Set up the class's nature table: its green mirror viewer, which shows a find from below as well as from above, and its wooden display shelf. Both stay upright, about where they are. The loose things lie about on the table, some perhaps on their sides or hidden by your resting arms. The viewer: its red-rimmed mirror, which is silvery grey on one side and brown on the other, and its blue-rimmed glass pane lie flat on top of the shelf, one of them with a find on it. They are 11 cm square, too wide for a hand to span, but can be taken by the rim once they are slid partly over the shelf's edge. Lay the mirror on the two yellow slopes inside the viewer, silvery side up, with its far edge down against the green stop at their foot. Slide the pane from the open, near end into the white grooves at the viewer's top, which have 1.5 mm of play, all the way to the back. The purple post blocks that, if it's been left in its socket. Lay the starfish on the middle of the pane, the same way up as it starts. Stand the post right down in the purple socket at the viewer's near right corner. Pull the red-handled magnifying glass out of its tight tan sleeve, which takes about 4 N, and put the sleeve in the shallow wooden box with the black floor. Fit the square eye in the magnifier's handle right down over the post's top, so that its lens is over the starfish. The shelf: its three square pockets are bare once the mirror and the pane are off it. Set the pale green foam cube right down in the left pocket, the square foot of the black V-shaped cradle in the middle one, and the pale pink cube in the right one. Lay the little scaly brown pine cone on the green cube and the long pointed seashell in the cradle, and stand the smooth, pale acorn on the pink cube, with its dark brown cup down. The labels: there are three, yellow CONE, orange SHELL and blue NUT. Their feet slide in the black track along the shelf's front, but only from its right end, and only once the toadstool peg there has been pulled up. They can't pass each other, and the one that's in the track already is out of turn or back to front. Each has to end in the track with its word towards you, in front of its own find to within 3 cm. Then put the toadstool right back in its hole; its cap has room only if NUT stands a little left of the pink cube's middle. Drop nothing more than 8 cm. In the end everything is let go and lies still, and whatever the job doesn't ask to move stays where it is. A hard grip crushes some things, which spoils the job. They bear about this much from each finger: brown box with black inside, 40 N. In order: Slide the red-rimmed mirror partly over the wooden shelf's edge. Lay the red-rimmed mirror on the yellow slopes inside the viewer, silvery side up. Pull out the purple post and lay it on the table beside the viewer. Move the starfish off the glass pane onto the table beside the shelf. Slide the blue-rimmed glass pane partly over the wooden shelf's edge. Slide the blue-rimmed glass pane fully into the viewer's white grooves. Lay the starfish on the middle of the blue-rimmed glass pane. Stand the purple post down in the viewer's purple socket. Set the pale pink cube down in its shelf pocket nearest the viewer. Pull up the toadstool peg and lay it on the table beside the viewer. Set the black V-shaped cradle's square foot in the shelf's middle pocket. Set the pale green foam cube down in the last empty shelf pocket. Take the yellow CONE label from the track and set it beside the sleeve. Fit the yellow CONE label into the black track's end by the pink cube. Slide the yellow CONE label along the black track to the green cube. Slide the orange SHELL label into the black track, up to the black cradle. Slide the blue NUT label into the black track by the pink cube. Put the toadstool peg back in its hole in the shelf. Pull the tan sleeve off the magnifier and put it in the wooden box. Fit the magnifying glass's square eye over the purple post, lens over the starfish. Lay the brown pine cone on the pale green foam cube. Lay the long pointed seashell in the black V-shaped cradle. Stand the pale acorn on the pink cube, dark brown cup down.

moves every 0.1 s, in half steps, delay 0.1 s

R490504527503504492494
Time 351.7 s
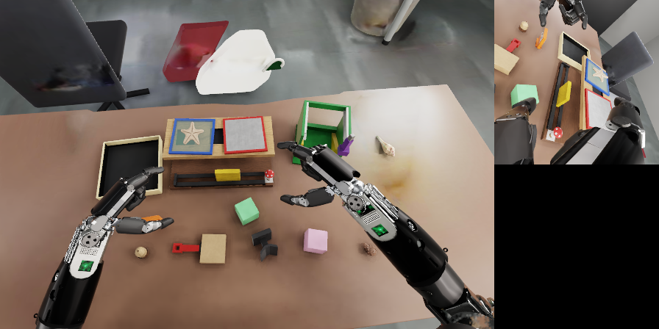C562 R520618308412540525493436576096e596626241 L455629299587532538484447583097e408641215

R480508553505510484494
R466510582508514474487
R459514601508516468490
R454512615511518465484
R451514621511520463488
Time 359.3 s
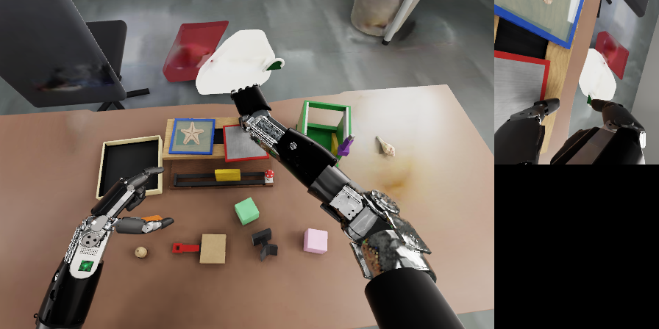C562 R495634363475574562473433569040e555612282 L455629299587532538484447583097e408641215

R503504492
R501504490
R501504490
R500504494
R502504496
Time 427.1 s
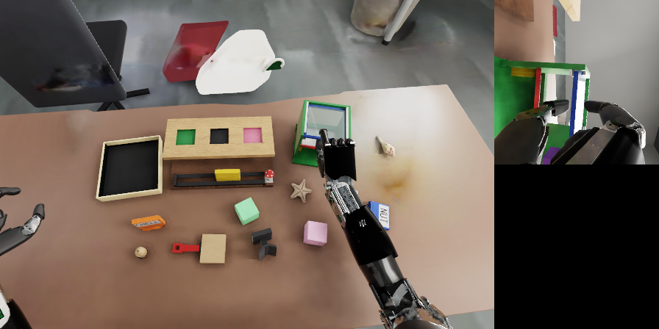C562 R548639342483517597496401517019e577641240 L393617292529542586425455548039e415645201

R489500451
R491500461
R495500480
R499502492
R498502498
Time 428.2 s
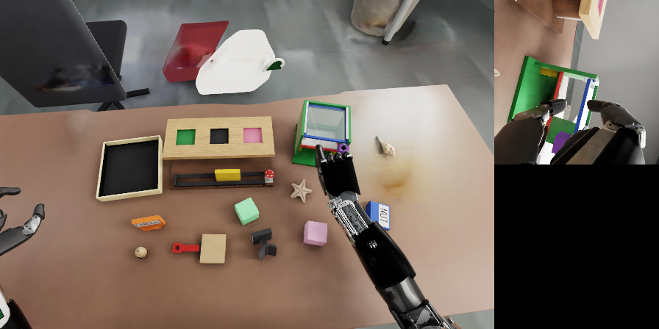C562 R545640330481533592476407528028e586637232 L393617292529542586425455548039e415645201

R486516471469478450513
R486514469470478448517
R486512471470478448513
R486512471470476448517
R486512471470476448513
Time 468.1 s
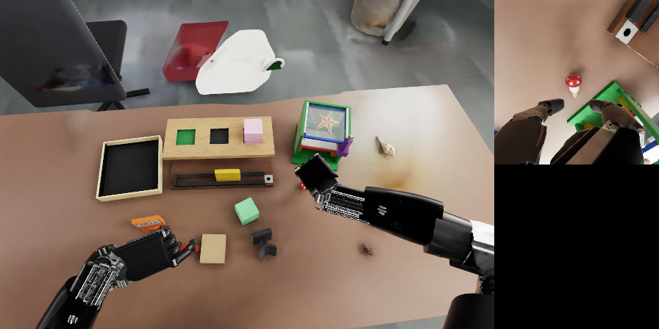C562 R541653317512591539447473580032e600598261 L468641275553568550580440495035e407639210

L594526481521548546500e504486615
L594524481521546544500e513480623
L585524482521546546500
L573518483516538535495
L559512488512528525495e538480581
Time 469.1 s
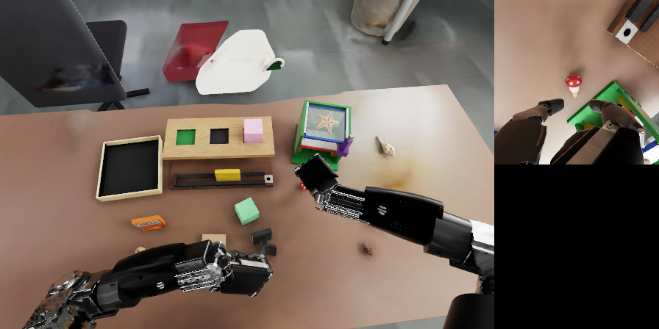C562 R541653317512591539447473580032e600598261 L501651267536583543578498438030e420634250

hold
hold
hold
L515512513
L532522526
L534530526e521476538
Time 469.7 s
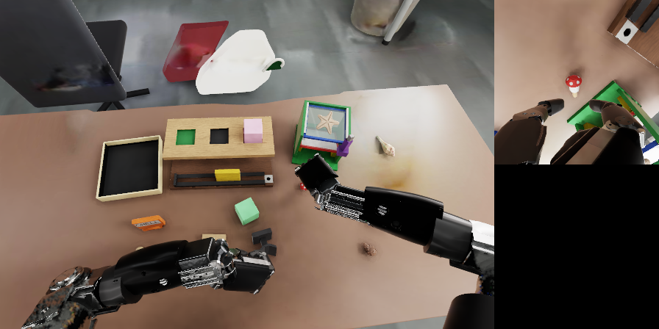C562 R541653317512591539447473580032e600598261 L503653270535583543579499438030e421633252

L527538522e511468539
L513532517
L507522511
L508512505500502498481e500476522
L506508502500502498481e500468526
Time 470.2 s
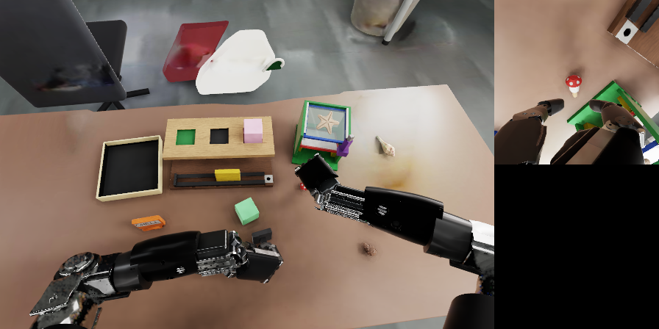C562 R541653317512591539447473580033e600598261 L508660274536583543579498438024e425629258

L500504506502500502484
L500504502500500502492
hold
Le501488510
Le501488510
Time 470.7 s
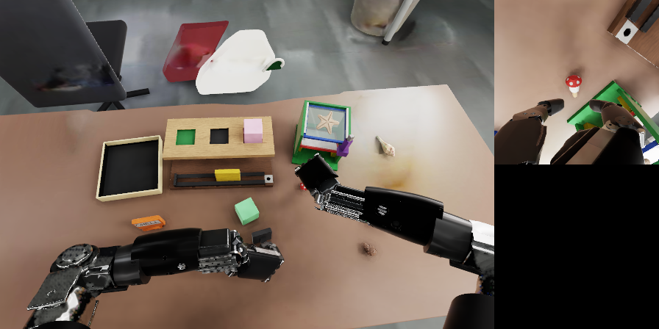C562 R541653317512591539447473580033e600598261 L508661274536583543578498438004e425625261

hold
hold
hold
L500476500
L500452500
L501424520495488484499
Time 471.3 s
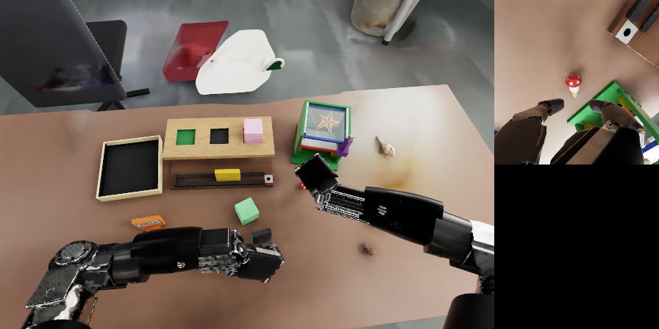C562 R541653317512591539447473580033e600598261 L508659274535584542578499438004e424623262

L497412538488476469499e470466506
L488412555481466459499e460472497
L485414565477462454499
L477424573473458456499
L470432578471458458499
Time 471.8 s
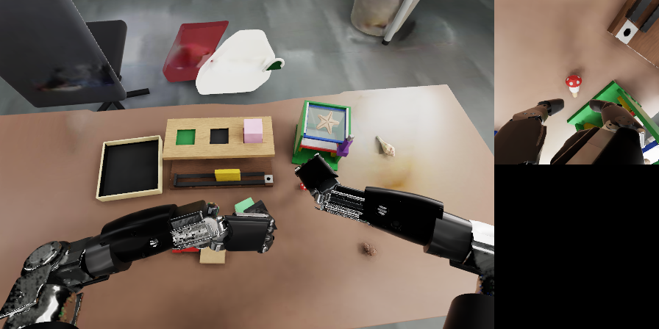C562 R541653317512591539447473580033e600598261 L506638286549578540586465463004e417620261

L462442584469458460500
L458448587467456460500
L455456591465456461500
L455462593465458461500
L457476593465458461500
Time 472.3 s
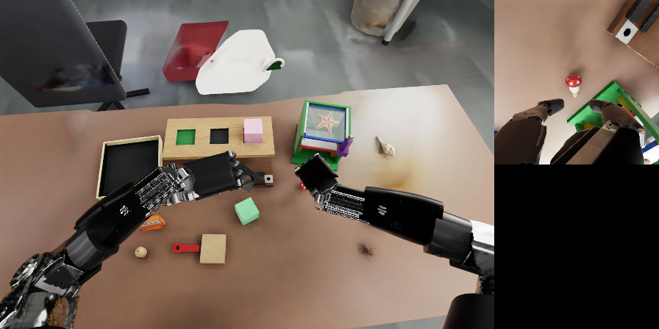C562 R541653317512591539447473580033e600598261 L495625308560570538572432511004e414622257

L460486589465458461500
L460498589465458461500
L462506590465458461500
L469512576468464466500
L473514566474470472500
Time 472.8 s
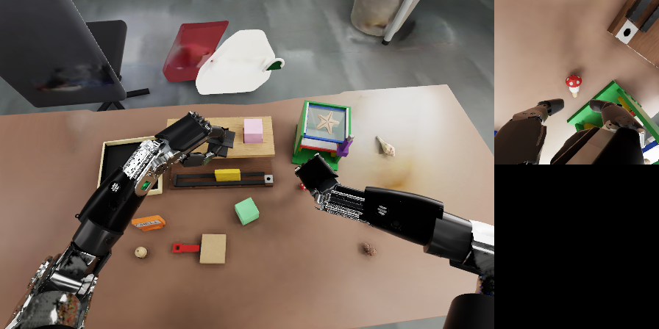C562 R541653317512591539447473580033e600598261 L484625331567561541534425556004e418625258

L485518541485482483500
L497522518495492492500
L504514504
L504502502
L504494502
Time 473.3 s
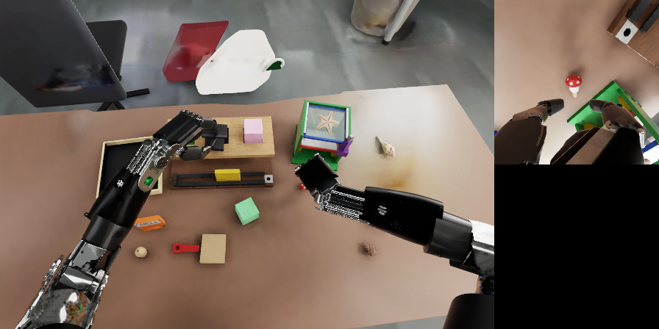C562 R541653317512591539447473580033e600598261 L481630338569559543520428567004e422627259

L504494500
L504492500
L504492500
L504494502
L502496502
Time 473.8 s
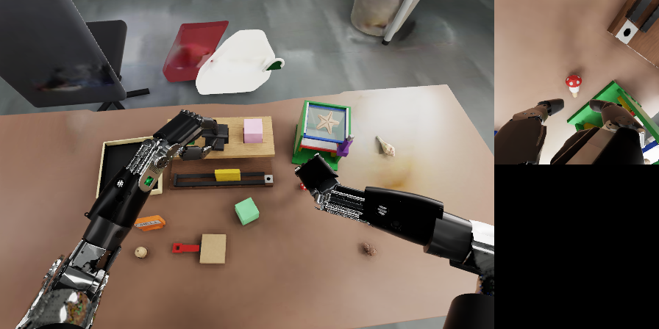C562 R541653317512591539447473580033e600598261 L481630338569559543520428567004e422627259

hold
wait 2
L501502510498498498500
L501504520
L502504524498498500500
L502504526498496500500
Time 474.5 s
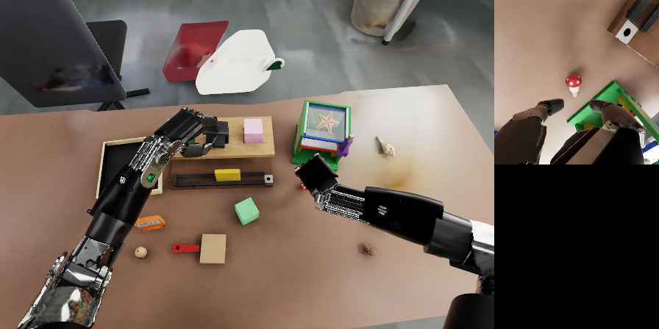C562 R541653317512591539447473580033e600598261 L481630341569558543518429568004e424626260

L505506518
L507508513
L507508509
L508506507
L508506507
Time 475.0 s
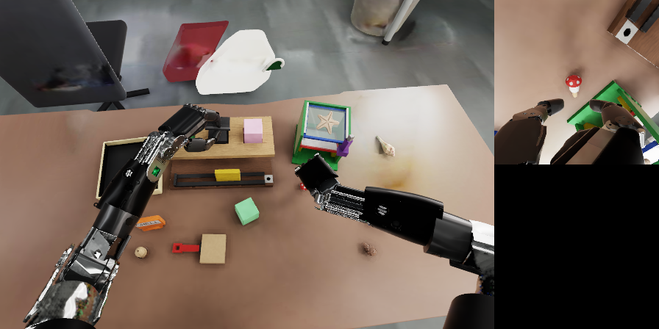C562 R541653317513591539447473580033e600598261 L482632345569558544516429568004e427624263

L508506507
L502504502504500496500
L498504498509500493500
L496506494511500491500
L494508494511500491500
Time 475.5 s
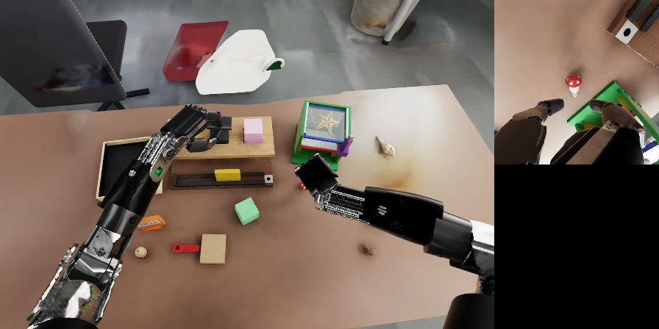C562 R541653317513591539447473580033e600598261 L483632346571553546514425565004e429624263

L494510494507500492500
L496512494504500494500
L498512496
L498514496
L500512496
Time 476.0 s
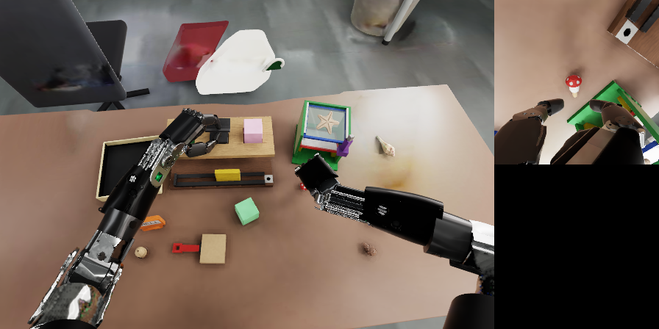C562 R541653317513591539447473580033e600598261 L482633345574546549509421560004e428626262

L500512498
L500512498
L500512498
L500512498
L500512498
L500512498
L500512498
L500512498498500504515
L500512498498500504515
L500510498498500502508
L500504498
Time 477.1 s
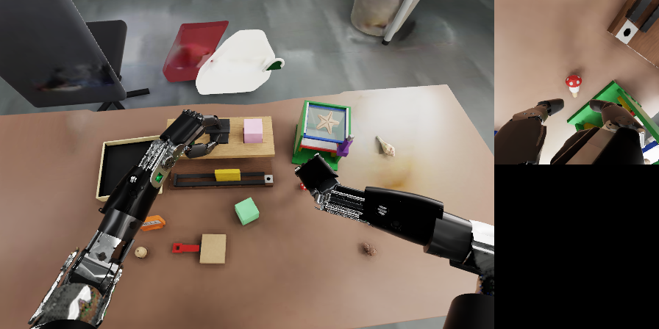C562 R541653317512591539447473580033e600598261 L482634344574547549509421561009e428626261

hold
hold
L494498496500500500517
L489494491500500500517
L473482484500500500510
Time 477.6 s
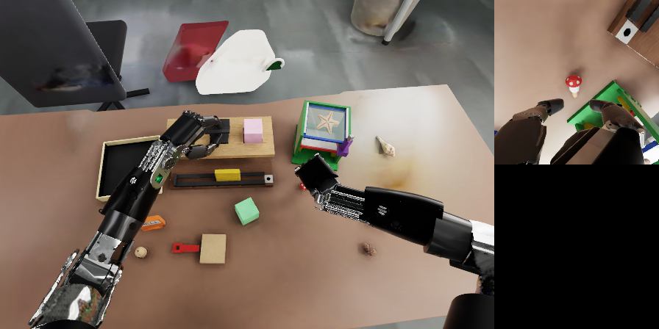C562 R541653317512591539447473580033e600598261 L482634344574547549510421561019e427627261

L461472479
L461474481
L469480484
L483488491
L492494499
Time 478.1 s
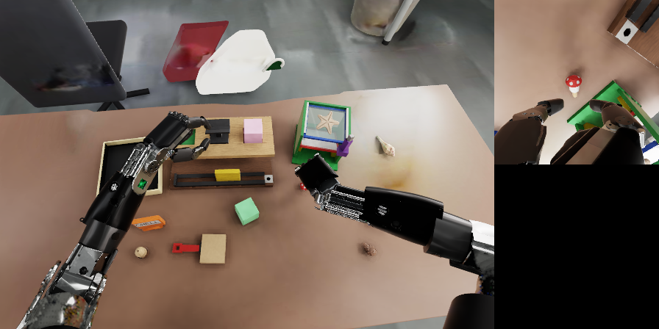C562 R541653317512591539447473580033e600598261 L475629339574547548510421561023e421628256

L496498502
L496498502
L498496502
L498496502
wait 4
L506506474490492495519
L512510449479484490519
L515520427469482486529
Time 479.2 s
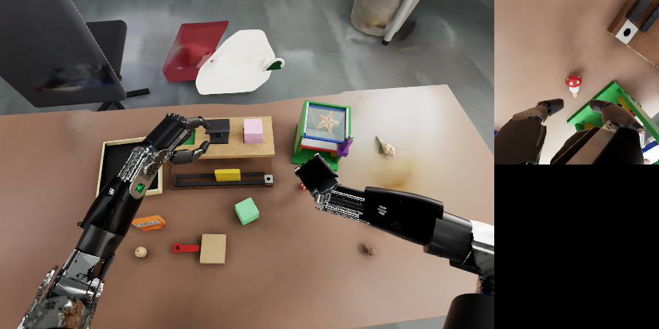C562 R541653317513591539447473580033e600598261 L475629336573548550505424565034e419631253

L518522419467480484522
L525534398459476481520
L534544380451472479512
L542556385443472478507
L545562399441472478500
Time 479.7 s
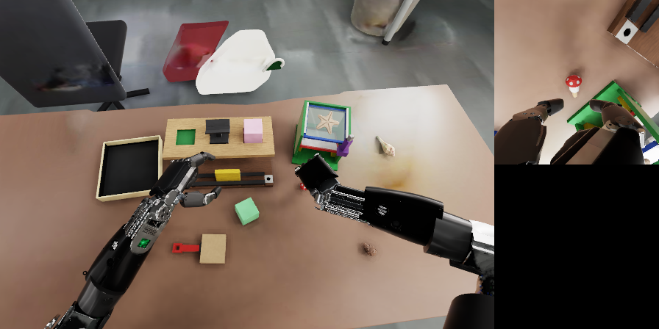C562 R541653317513591539447473580033e600598261 L481637312569555548476455586064e418643232

L549562425447476482500
L550564447451478487500
L540550469465484489500
L531538480476488492500
L517520491488494497500e531510484
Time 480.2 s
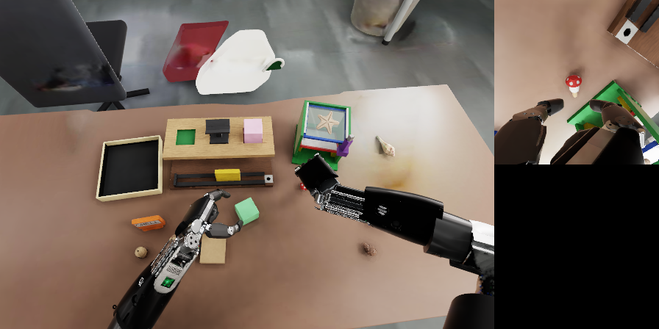C562 R541653317513591539447473580033e600598261 L491652298568564537455497589064e428651218

L508506495e519506489
hold
hold
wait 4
L514520507
L527542516
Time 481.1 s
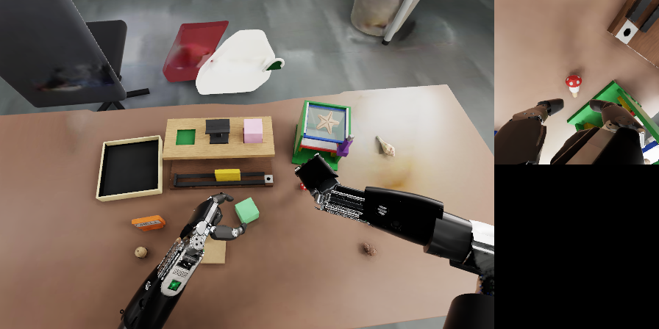C562 R541653317513591539447473580033e600598261 L493654297568564536453500588064e432652216

L527542516
L521530512
L512514507500500500485e526504496
L504504502500500500485e523504492
L500502500498498500479
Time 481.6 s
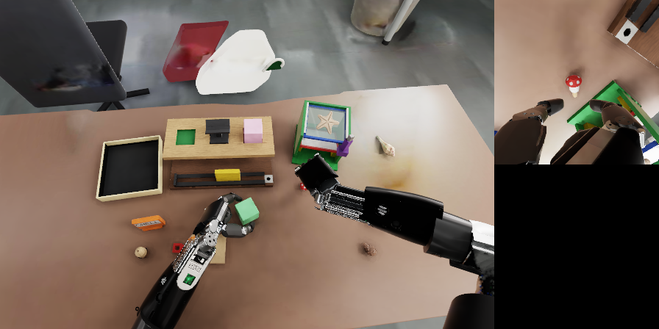C562 R541653317513591539447473580033e600598261 L498661300568565535454500589059e438653217

L500500502500500500487
L500500502500500500460
L500500500500500500461
L500500500500500500461
L500500500500500500461
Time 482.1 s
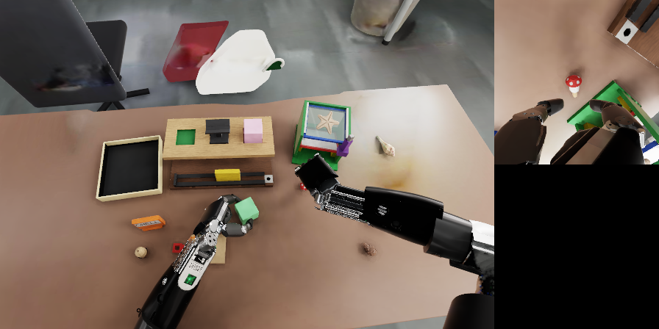C562 R541653317513591539447473580033e600598261 L498661300568565536453500588044e439653217

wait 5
L500476500
L500450500
L475430490508510499490
L449424480514518497490
L421424484514524495490e443488488
L411424490514528495490e442484494
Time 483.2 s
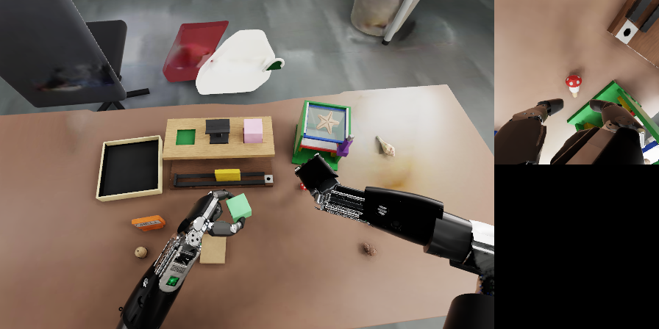C562 R541653317513591539447473580034e600598261 L491646297573561532462497593044e431651219

L404432521506526496490
L408438548498528498490
L416450580494522504490
L425462597491516509490e439432604
L440476608493512510490e450422607
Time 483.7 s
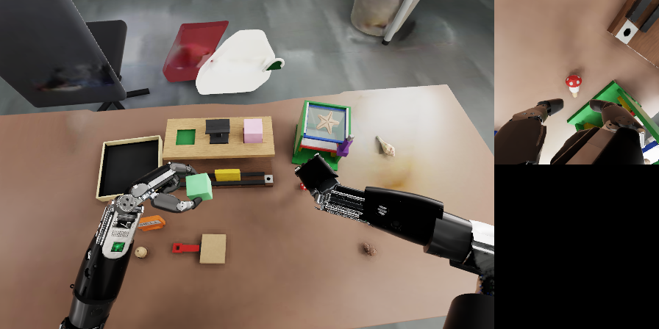C562 R541653317513591539447473580034e600598261 L469632308580559512486499599044e418643231

L450486615495510512490
L466496618497510508490
L473498620500508504490
L485508601500506502490e528422588
L488512583502506502490e533420576
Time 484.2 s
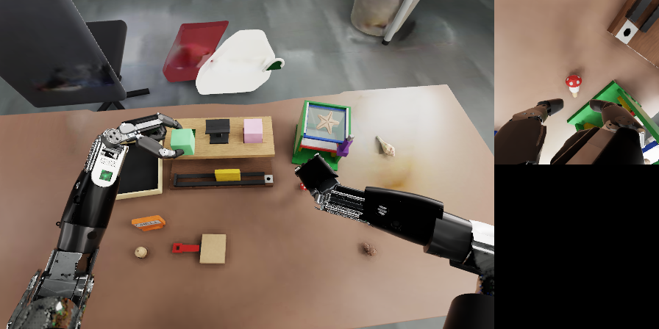C562 R541653317513591539447473580034e600598261 L459630337577564503495501600044e417626256

L489526547500504506490
L501532516
L502524502
L500508500
hold
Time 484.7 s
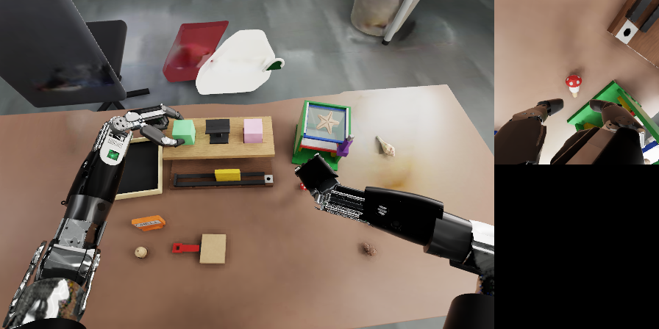C562 R541653317513591539447473580034e600598261 L457636345576565502497501600044e421617265

hold
L502502500500500500490
L500506502
L500508504500498498490
L498506504
L498504504
L498504504
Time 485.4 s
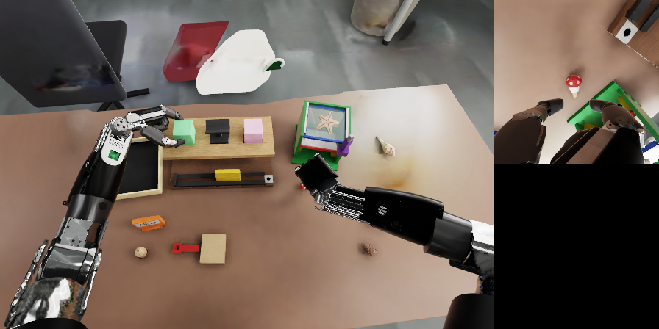C562 R541653317513591539447473580034e600598261 L457637346576564502496501600044e422617265

L500504506e498486506
L500506506e498484506
L496506502
L496506500
L496506500
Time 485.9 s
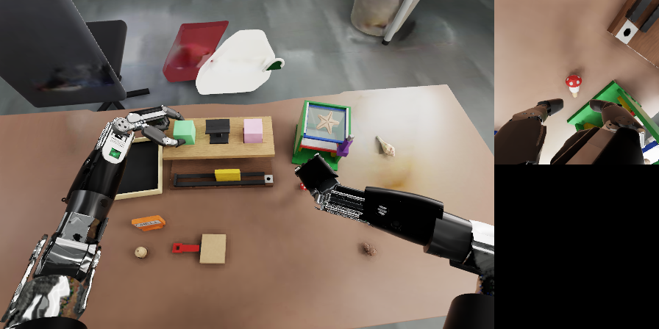C562 R541653317513591539447473580034e600598261 L457638346577564502496501600044e422615266

L498508500
L500508500
L500510500
L500508500
L500500500500500500490
